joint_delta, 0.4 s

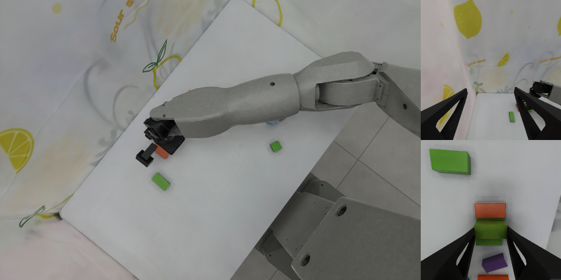R joints -38 -18 63 76 25 -45 68, 549 64 34, 0 21 -98, 100 1 0, 55. L joints -39 5 28 -154 23 34 9, 353 332 433, 99 0 -11, 0 -100 0, 89. Camera 406 17 839, 4 -6 -100, -79 -61 0

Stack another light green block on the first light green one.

R500500500500500501500518
